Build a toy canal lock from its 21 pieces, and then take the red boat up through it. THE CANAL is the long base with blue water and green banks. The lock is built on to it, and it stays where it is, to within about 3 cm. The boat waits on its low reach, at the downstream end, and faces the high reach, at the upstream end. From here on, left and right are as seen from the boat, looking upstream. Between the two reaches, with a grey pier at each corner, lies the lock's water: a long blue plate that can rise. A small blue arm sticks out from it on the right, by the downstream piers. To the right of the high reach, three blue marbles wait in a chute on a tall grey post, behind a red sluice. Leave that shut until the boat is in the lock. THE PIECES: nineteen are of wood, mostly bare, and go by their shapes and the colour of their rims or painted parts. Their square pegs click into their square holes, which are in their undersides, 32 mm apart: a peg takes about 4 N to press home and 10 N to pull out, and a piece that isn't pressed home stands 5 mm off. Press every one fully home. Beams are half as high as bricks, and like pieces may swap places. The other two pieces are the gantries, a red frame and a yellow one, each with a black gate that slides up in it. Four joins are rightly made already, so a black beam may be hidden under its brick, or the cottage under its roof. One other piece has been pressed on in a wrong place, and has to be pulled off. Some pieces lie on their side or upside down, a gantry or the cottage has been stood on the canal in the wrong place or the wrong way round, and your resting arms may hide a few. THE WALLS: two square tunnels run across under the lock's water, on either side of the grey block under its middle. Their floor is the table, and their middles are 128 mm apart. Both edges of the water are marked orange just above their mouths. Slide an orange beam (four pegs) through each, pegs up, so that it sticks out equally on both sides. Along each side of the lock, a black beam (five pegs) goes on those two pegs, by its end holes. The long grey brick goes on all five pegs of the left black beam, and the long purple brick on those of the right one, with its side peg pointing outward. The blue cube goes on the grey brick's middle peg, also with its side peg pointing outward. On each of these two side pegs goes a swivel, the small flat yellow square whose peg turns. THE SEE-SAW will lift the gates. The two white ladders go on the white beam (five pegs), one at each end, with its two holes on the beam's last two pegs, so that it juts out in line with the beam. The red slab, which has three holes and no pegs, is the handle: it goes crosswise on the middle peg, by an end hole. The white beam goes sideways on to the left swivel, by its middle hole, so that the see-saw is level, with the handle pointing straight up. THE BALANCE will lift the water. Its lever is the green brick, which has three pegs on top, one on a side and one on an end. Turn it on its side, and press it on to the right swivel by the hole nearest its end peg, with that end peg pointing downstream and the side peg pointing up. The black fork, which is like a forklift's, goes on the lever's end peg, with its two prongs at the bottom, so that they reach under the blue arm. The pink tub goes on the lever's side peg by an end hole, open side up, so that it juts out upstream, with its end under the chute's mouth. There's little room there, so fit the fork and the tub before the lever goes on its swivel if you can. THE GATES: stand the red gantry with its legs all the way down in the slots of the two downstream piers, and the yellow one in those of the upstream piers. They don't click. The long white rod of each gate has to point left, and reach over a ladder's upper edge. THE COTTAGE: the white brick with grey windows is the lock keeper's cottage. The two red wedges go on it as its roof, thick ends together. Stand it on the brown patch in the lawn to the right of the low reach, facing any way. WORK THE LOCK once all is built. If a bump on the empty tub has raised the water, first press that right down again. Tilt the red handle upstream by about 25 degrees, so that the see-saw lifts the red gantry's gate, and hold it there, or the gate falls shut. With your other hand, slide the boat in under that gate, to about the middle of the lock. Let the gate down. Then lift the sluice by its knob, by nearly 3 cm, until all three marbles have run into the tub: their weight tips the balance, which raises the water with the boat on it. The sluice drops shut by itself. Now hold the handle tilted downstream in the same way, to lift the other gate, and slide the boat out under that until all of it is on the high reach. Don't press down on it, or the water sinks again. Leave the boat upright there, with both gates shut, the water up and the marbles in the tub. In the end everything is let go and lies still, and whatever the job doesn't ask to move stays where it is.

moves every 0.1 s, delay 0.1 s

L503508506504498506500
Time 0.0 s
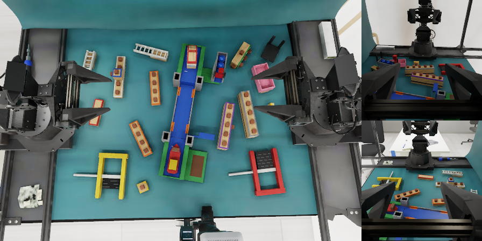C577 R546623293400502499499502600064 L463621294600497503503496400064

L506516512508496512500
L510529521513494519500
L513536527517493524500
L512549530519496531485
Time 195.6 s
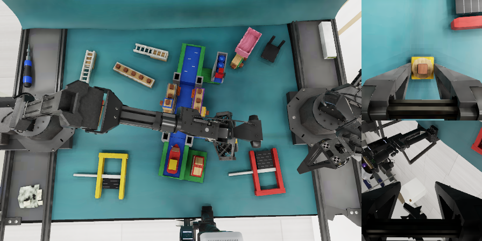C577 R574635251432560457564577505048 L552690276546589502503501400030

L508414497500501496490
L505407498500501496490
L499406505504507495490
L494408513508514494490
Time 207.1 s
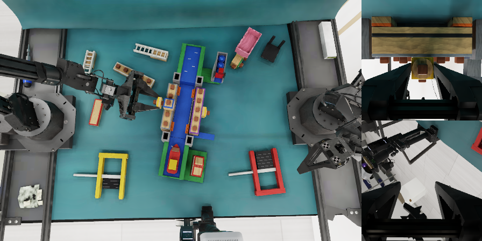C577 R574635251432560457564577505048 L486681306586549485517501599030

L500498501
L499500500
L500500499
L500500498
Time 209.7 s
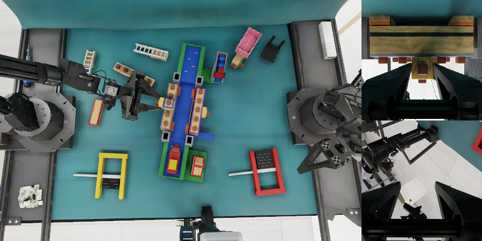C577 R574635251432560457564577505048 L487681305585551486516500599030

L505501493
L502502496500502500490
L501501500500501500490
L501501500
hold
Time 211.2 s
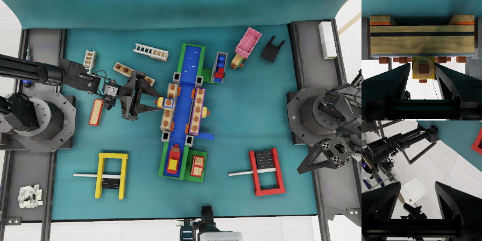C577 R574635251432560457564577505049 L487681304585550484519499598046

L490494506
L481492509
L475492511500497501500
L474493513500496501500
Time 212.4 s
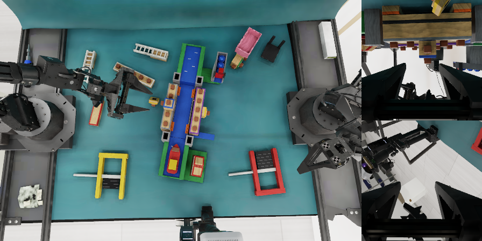C577 R574635251432560457564577505049 L479674305586549484519498598047

L497504504
L498503503
L499503500
L500502500
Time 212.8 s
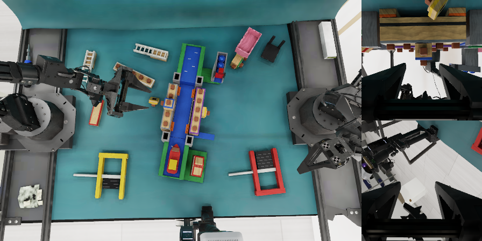C577 R574635251432560457564577505049 L478675306585550485517499598047

hold
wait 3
L493490502500500499500
L487481503500501497500
L479476511503499498500
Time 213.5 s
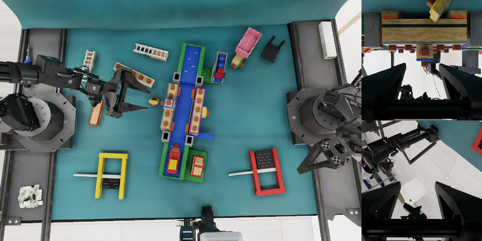C577 R574635251432560457564577505049 L476673306585550485518500598047

L475477515506497501500
L495484527514491506486
L516490537522487510486
L533496531524486514491
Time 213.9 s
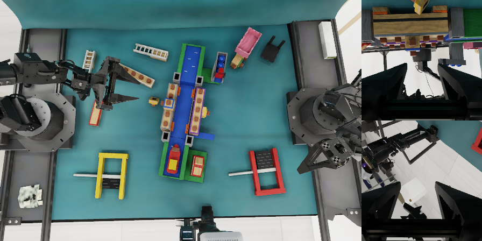C577 R574635251432560457564577505049 L472668316582557500508488599036

L539500522522486516500
L535498509520487517500
L529494501519488517500
L520495488515488520500
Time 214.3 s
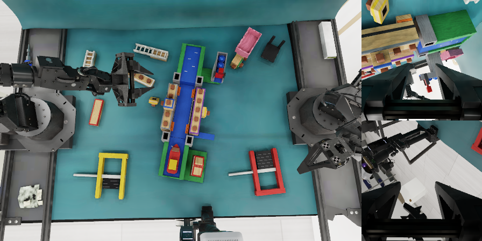C577 R574635251432560457564577505049 L482669322567568529497464593035

L512499476513490523500
L505499471510493521500
L500498471509494519500
L495496468508496518500
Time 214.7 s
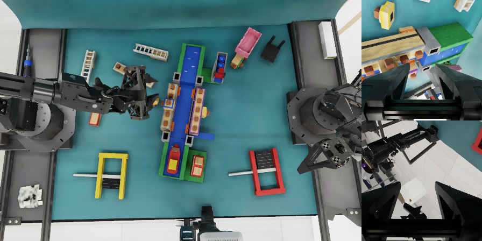C577 R574635251432560457564577505049 L483671312540579546499450587035

L491497464508498520500
L486505463508499523500
L483515464508499525500
L490523486505500517500
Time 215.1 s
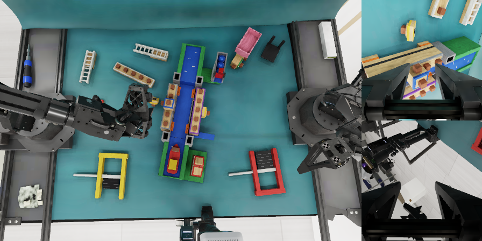C577 R574635251432560457564577505049 L477674301518583553510445583035

L499526506503501507500
L505522517
L504518519
L502510512
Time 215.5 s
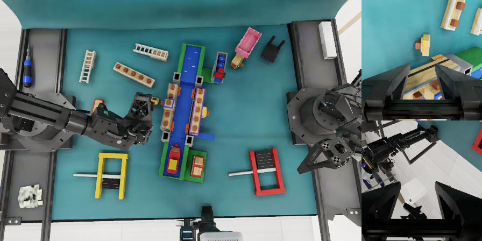C577 R574635251432560457564577505049 L478684303514583554514444582035

L501503506
L501498503
L500497502
L500497502
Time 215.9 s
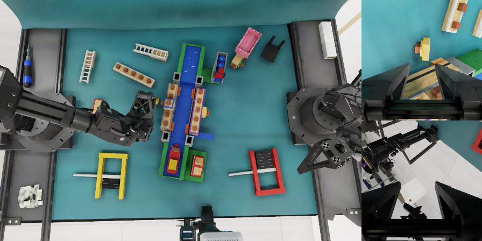C577 R574635251432560457564577505049 L478685304514583555514444582035

L500497502
L500497502
L500497501
L500497501
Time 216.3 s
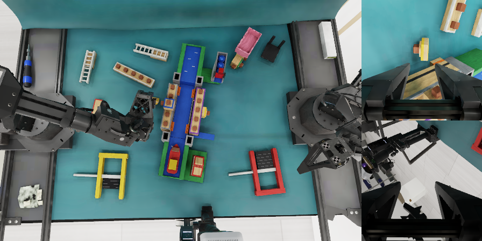C577 R574635251432560457564577505049 L478684304514582555514443581035

L501498501
L501498500
L501498500
L501498500
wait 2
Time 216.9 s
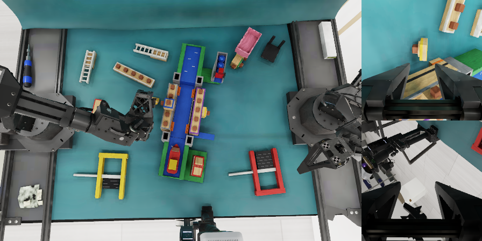C577 R574635251432560457564577505049 L478684305514582556514443581035

hold
L501507504502501500500
L503515508504503499500
L501522513503502500500
L500526514
L499523513
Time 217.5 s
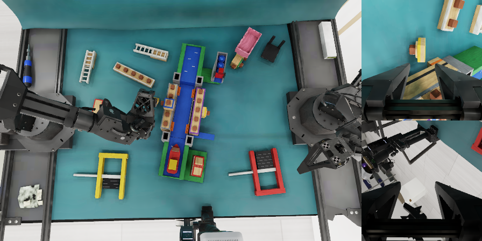C577 R574635251432560457564577505049 L479689309517580557515440579035

L499520510
L498514506
L497510502
L497508501
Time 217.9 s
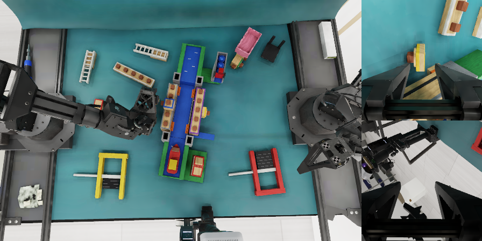C577 R574635251432560457564577505049 L480691311517580557516440579035

L496507500
L496507500
L496508500
L498505500
L498503500
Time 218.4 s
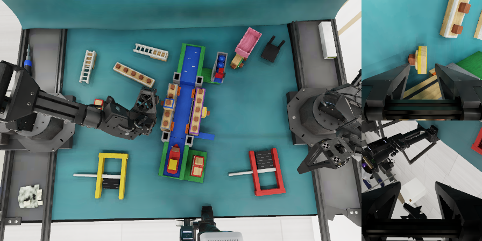C577 R574635251432560457564577505049 L479693311516580558516440579035

hold
hold
hold
hold
L500500500501500500465
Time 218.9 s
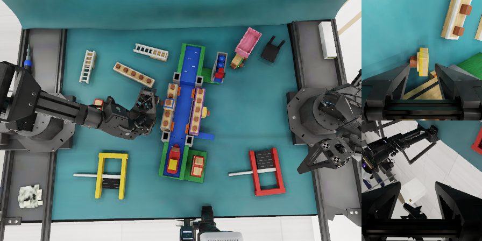C577 R574635251432560457564577505049 L479693311516580558516440579035

L500500500501500500465
L500500500501500500479
L500500499500500500486
L500500499500500500486
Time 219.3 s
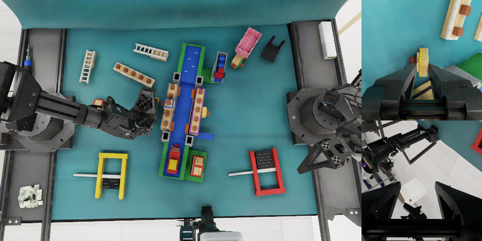C577 R574635251432560457564577505049 L479693311516580558515440578014

L500500499500500500486
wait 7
L500485499
L500469500
L495460499499508499490
L491458498499516498490
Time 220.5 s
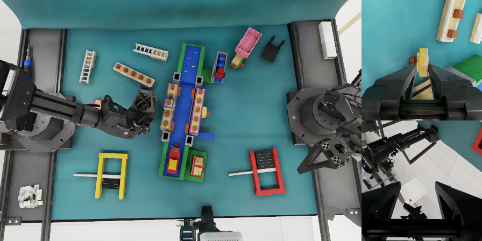C577 R574635251432560457564577505049 L477687311515580558518440578014

L477476494498527499490
L467492492497535500490
L468507490497532500490
L473514490498526500490
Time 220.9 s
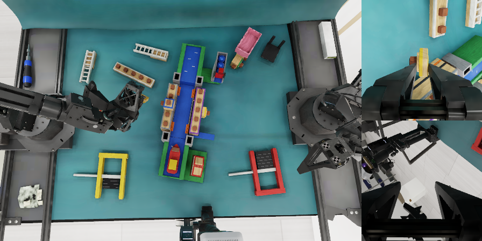C577 R574635251432560457564577505049 L468682309534582546545443569014

L485518495499515500490
L494518499500507500490
L499512501
L500507502
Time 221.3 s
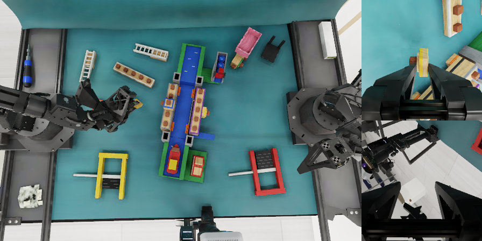C577 R574635251432560457564577505049 L464688307539582541552443563014

L499503502
L499503501
L499502502
L499502502
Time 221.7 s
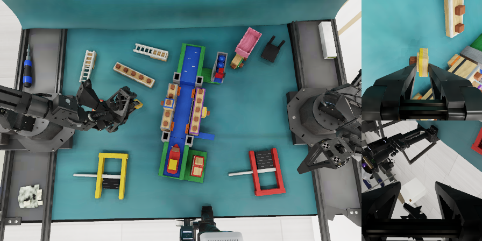C577 R574635251432560457564577505049 L464688307539582541553443563014

L500501502
hold
hold
hold
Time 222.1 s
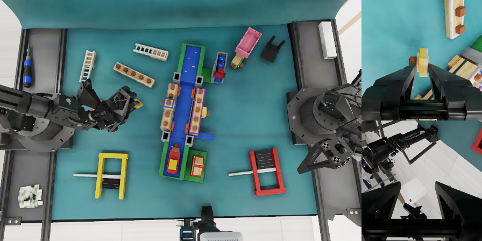C577 R574635251432560457564577505049 L464688308539582541553443563014

hold
L500506500
L500511501
L500512501
L500510501
L500506500
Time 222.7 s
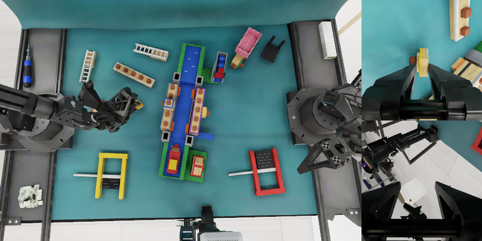C577 R574635251432560457564577505049 L464692308539582541553443563014

L499503500
hold
hold
L500500500500500500520
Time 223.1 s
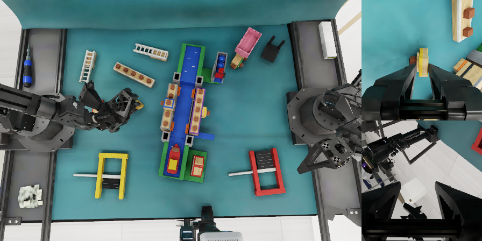C577 R574635251432560457564577505049 L464693308539582541554443562014

L500500500500500500520
L498495497500500500516
L495491495
L493482490
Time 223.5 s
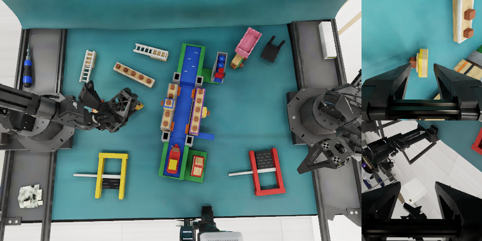C577 R574635251432560457564577505049 L463692308538583542553444563031

L492477486
L492478486
L493480487
L496487491
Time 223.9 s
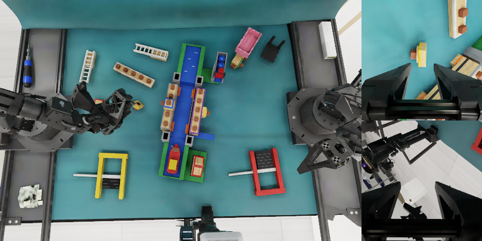C577 R574635251432560457564577505049 L460685305538582542553443563031

L498493495
L500497497
L501497497
L501497497
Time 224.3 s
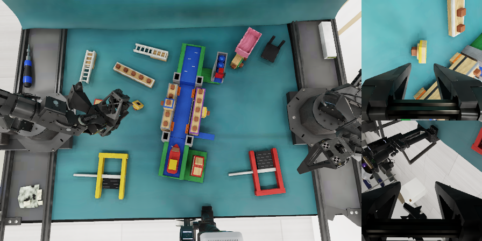C577 R574635251432560457564577505049 L460684304538582542553443563031

L501497497
L502498497
L501499498
hold
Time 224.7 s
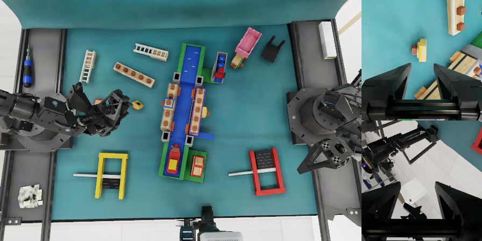C577 R574635251432560457564577505049 L460684304539582542553443563031

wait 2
L498495495495496498500
L496491491490492497500
L495490482482485495500
L496490474477480493500
